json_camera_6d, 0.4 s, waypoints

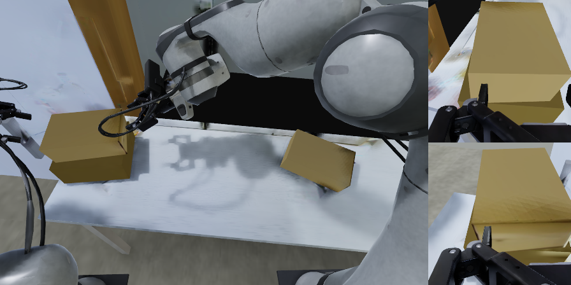R -271 -76 688, -88 40 26, -18 -78 60, 87. L -557 -42 647, 84 20 50, 17 78 -60, 88. Camera 711, 4 -61 -79
{"right": {"position": [-0.271, -0.076, 0.688], "rotation": [-0.437, -0.479, -0.761, -0.179, -0.783, 0.596], "gripper": 0.087}, "left": {"position": [-0.557, -0.042, 0.647], "rotation": [0.512, -0.589, -0.625, 0.175, 0.784, -0.596], "gripper": 0.088}}

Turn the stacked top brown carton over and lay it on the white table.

{"right": {"position": [-0.273, -0.062, 0.709], "rotation": [-0.438, -0.479, -0.761, -0.176, -0.784, 0.595], "gripper": 0.087}, "left": {"position": [-0.553, -0.029, 0.667], "rotation": [0.509, -0.589, -0.627, 0.175, 0.785, -0.595], "gripper": 0.088}}
